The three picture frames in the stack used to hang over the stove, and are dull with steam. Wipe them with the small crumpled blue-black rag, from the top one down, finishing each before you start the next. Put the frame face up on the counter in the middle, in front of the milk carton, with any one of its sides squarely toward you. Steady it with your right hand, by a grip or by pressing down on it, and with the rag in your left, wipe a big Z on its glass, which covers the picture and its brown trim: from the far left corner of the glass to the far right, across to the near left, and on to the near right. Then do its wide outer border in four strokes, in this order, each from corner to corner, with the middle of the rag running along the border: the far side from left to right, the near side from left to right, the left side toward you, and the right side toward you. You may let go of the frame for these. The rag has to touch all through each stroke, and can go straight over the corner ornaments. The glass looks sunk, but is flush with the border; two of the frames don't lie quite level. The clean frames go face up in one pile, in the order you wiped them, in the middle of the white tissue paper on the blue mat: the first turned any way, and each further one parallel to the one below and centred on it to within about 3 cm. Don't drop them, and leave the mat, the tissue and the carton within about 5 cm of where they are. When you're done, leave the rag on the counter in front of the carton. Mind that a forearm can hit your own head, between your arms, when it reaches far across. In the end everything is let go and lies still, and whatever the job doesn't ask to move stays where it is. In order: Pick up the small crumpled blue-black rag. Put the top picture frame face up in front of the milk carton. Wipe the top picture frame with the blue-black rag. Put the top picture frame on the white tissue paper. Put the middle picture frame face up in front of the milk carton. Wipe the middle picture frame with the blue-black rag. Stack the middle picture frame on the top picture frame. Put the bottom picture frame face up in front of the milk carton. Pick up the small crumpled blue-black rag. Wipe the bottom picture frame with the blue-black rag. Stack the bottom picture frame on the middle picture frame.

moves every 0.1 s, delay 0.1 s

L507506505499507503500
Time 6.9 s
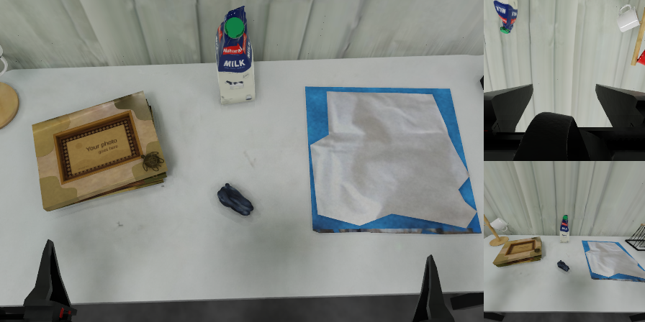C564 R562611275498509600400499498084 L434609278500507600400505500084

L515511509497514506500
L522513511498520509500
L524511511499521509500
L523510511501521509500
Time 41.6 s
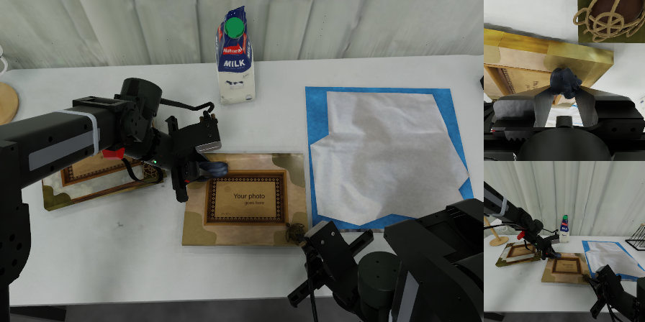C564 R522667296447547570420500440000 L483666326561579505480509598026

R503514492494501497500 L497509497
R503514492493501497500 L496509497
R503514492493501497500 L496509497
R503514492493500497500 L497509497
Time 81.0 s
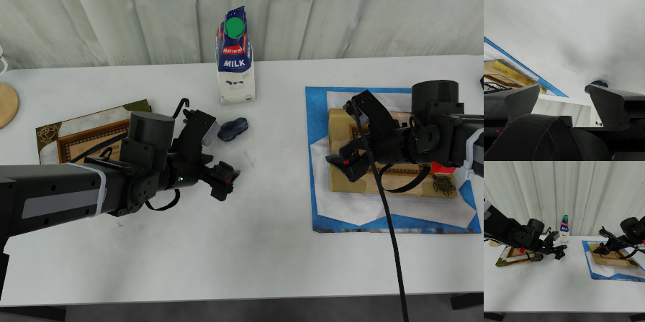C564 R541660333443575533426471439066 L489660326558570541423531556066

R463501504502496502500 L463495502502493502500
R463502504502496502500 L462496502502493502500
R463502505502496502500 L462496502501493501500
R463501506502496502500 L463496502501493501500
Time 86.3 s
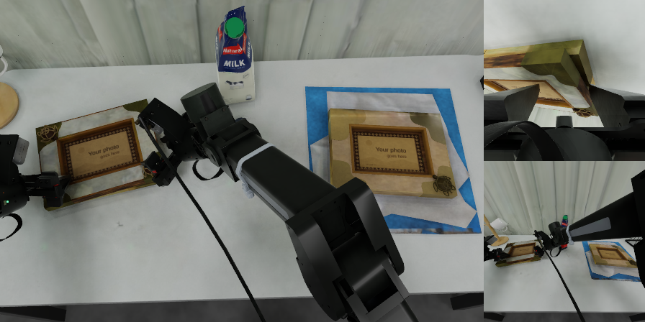C564 R454666337423561519459476412066 L410666324525574562403523512066

R486506481497494501500 L520503497499505495500
R483502477496492503500 L525500497500508492500
R477496472496489506500 L533496498502511489500
R471490467496486509500 L540492498503513486500
R471490467496486509500 L540492498503513486500
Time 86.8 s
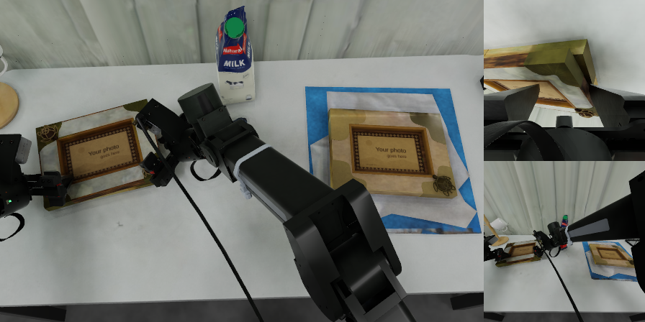C564 R453666337423561519460476412066 L411666324525574562403523512066

R469478468498485510500 L540482500505514486500
R468465469499485511500 L540472503506514486500
R468460469499485510500 L540467503506514486500
R467456471499485511500 L539465505507514487500
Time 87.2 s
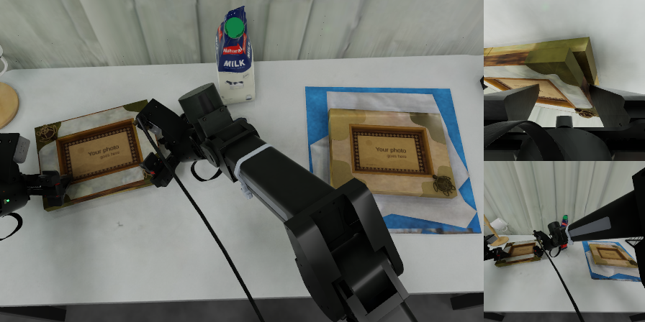C564 R454665336423561518460476412066 L411664323526574562403523512067

R468464471499485510500 L539473504506514487500
R468472470499485510500 L540481503506514487500
R468476469499485510500 L540486502506514487500
R468476470499485511500 L540486502506514487500
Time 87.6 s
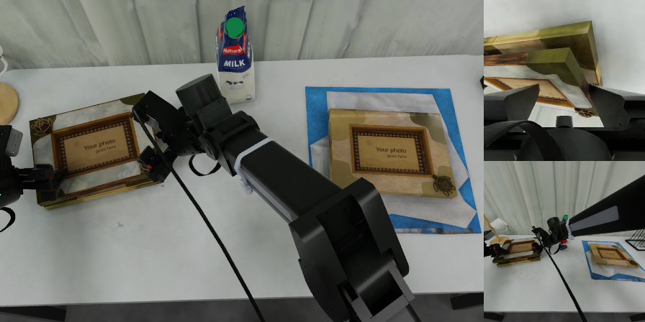C564 R453661337423561518460475412066 L411659324526574562403523512067

R468476470500485511500 L539485503506514487500
R468476470500485511500 L539485503506514487500
R467475471500485511500 L539485503506514487500
R467475471500485511500 L539485504506514487500
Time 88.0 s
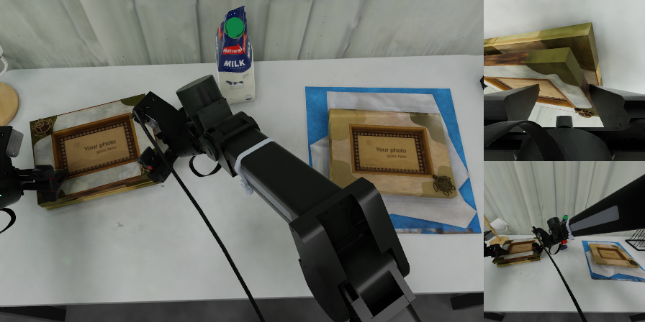C564 R454661336423561518460475412066 L411660324526574562404524512067

R467475471500485511500 L539485504507514487500
R479475467499487510500 L551485500506516487500
R491475462499490510500 L562485496506517487500
R498474463500493510500 L570484494506518487500
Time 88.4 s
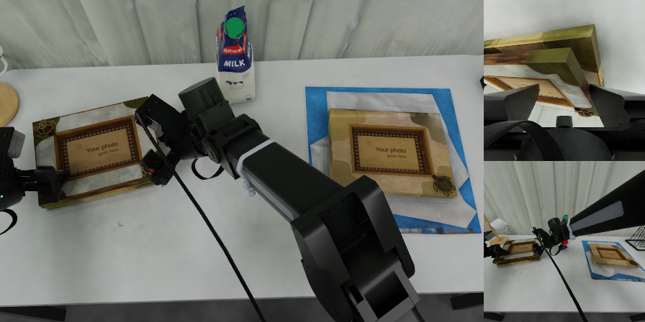C564 R456662334424562518459474413066 L414660323527574561404524513067

R497473467501495510500 L570484494506518488500
R495472468501496509500 L568486493505518488500
R495472469501496509500 L568486491504518487500
R495472471502496510500 L569486490504518487500
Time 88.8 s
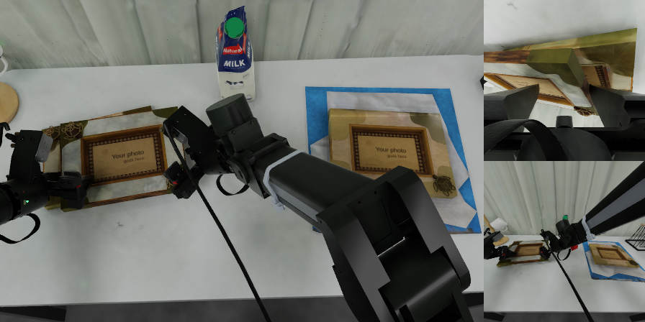C564 R470662328429565525447473420066 L427659320531574560405524520067

R495473472502496510500 L569486489503518487500
R495473473501496510500 L569487489503518487500
R495472474501496510500 L569486488503518487500
R495472475502496510500 L569486487503518487500
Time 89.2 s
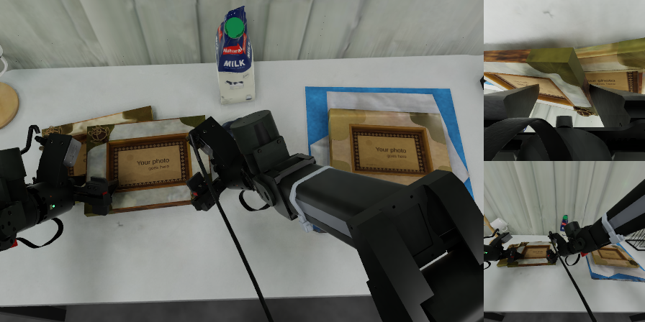C564 R480662323433568532438473427066 L437659318534574558406524525067

R494472476502496511500 L568486486503519488500
R494473478502496511500 L568486486502519488500
R494473479502497511500 L568486485502518487500
R495473480502497510500 L568486484502518487500
